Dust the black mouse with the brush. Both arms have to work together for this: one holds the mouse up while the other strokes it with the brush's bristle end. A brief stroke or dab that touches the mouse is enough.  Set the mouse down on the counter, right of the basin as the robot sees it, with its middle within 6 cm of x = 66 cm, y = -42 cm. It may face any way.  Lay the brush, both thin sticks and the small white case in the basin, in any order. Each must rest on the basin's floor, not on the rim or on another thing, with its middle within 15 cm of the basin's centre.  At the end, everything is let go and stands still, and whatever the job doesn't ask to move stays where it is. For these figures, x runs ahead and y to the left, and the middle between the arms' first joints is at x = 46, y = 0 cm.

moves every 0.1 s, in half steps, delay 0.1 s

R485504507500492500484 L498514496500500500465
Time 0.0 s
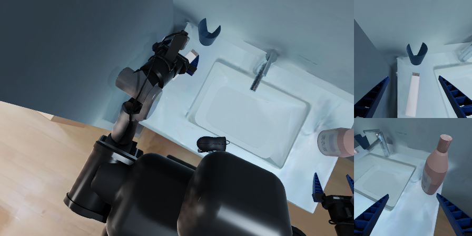C584 R631720226504557582600501494101e573692137 L511722336546559567583499444101e452717245

R472510512500486500484 L495528494500500500464
R441520527500472500491 L487560483499500502477e450494464
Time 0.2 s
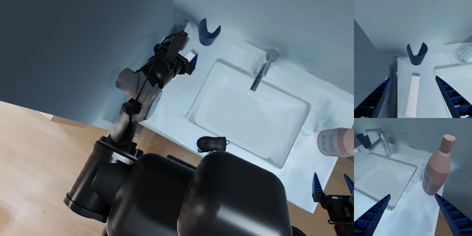C584 R630720227503557582600500496095e573692137 L511722336546558567583499444089e452717244

R419526538500460500500e525484493 L482582477499500502494e433490452
R400532547500450500500e541480495 L475602473
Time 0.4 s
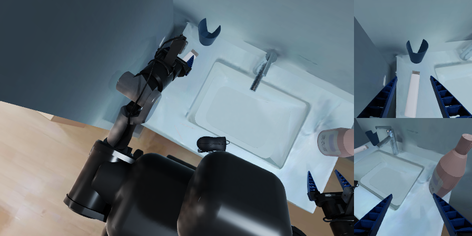C584 R623723230493557582600499509086e574692138 L510729335546557567583499444067e447716239

R388542543496444499500 L477604471
R383540547497442500500 L480590473e462486460
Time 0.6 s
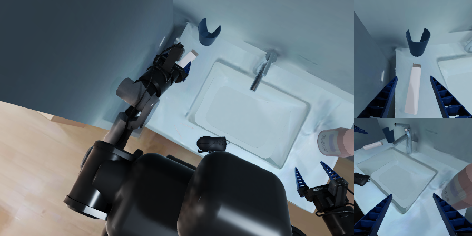C584 R612726235478558579596499528086e578691138 L507739332546558567583500444066e442715234

R385536551499442502500 L482574477498500503500e465486477
R386538553499442502500e580494540 L488548486
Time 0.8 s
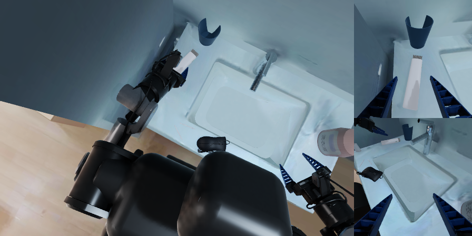C584 R600730239462558572588499547086e584691141 L505747330546558567583499444066e439714230

R386536553500442500500e589492551 L493532490
R384540545498440499500 L496514495
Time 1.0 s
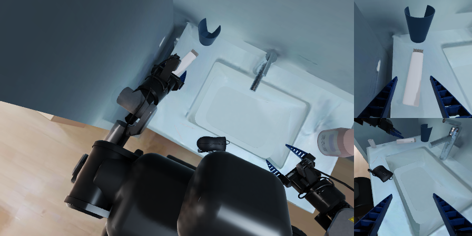C584 R589734245448558562576500564086e591692146 L504752329545559567583500444066e437713228

R386538549500440497500 L498508496
R386534553500440497500 Le488496506
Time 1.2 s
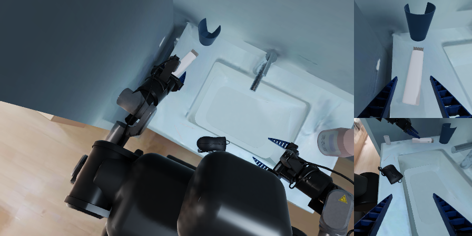C584 R580738248439559553565500576086e597692151 L504753328545559567583500444066e437713228

R387532555500442500500e558516632 Le487496508
R391530552500444500500e545510640
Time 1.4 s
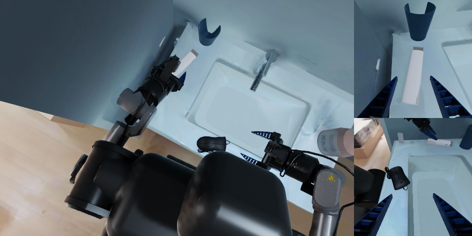C584 R565742254427559535543500590086e603696166 L504753328545559567583500444066e436713228

R401532545500446497500
R415524540501456498500
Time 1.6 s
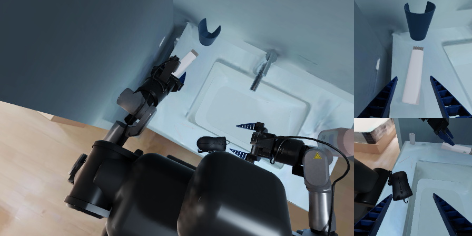C584 R554746259422560520525501597086e607698179 L504753328545559567583500444066e436713228

R430518536501464498500
R454514523501476498500e506488578
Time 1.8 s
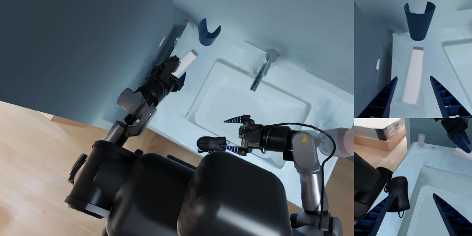C584 R546749262420560508510500599086e606700191 L504753328545559567583500444066e436713228

R470508518500484500500e515478555
R494508505500492497500
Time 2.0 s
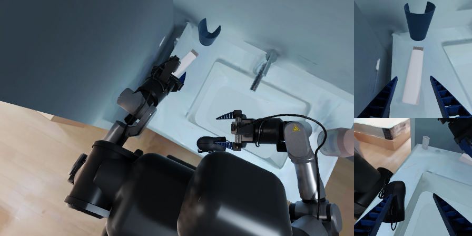C584 R541749265420559502502500600086e605699198 L504753328545559567583500444066e435713228

R498502503
hold
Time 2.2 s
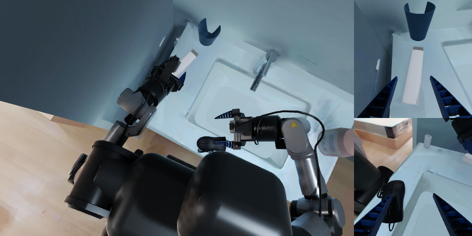C584 R541750265420560500500500600086e606698201 L504753328545559567583500444066e435713228

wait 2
R499500487 L504512505495498504500
R500500473 L506524509490498507500
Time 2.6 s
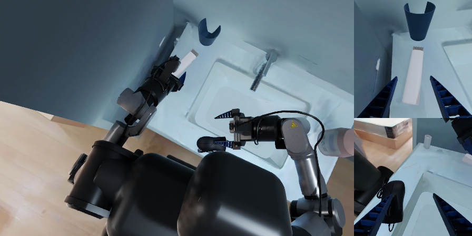C584 R540750265420560500500500600086e607698200 L504754328545560566583500444066e436713229

R499502453498504499500 L510530510493500503500
R499502440498506499500e531476439 L511532513
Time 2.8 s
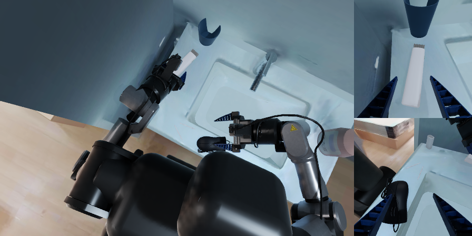C584 R540750262420560501501500600086e608697197 L505756329543563565583501444066e438714231

R495510445499504502500e526476450 L509532509
R495522455497502500500 L509524509
